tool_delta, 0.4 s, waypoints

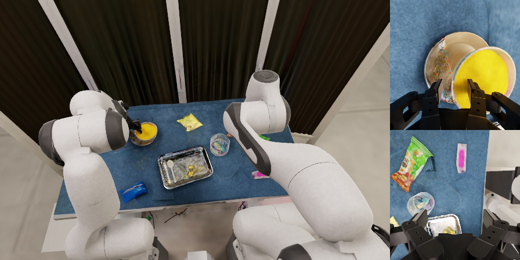R 190 786 501, 1 100 0, 10 0 -100, 85. L -347 1037 707, 31 95 6, 93 -31 20, 38. Camera 1101, -2 82 57, 100 3 0

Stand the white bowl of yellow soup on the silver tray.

R500500500 L500500500501500500462
